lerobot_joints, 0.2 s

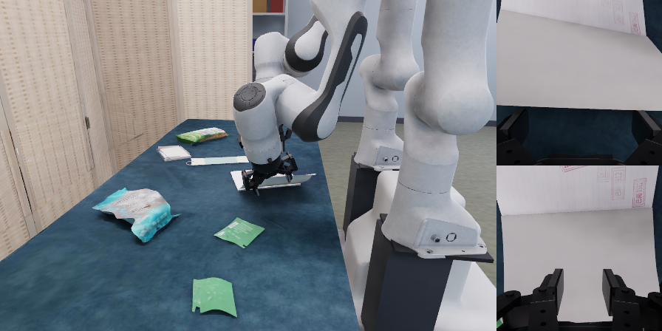R joints 20 -1 15 -145 32 145 36, 361 48 138, -11 29 -95, -95 -30 2, 33. L joints 0 3 0 -154 -49 136 63, 353 170 73, -12 -53 -84, -88 -32 33, 85. Camera 296 1005 469, 14 -92 -38, -99 -15 0
{"right_j1.pos": 19.8, "right_j2.pos": -0.8, "right_j3.pos": 15.0, "right_j4.pos": -145.3, "right_j5.pos": 31.7, "right_j6.pos": 144.9, "right_j7.pos": 36.5, "right_grip.pos": 39, "left_j1.pos": 0.3, "left_j2.pos": 2.7, "left_j3.pos": 0.5, "left_j4.pos": -154.2, "left_j5.pos": -49.2, "left_j6.pos": 136.1, "left_j7.pos": 63.5, "left_grip.pos": 100}

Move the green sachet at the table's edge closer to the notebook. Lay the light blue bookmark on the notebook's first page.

{"right_j1.pos": 18.7, "right_j2.pos": 0.7, "right_j3.pos": 14.0, "right_j4.pos": -144.4, "right_j5.pos": 31.9, "right_j6.pos": 144.9, "right_j7.pos": 38.2, "right_grip.pos": 88, "left_j1.pos": 1.6, "left_j2.pos": 5.5, "left_j3.pos": 1.7, "left_j4.pos": -155.0, "left_j5.pos": -50.8, "left_j6.pos": 137.9, "left_j7.pos": 68.2, "left_grip.pos": 100}
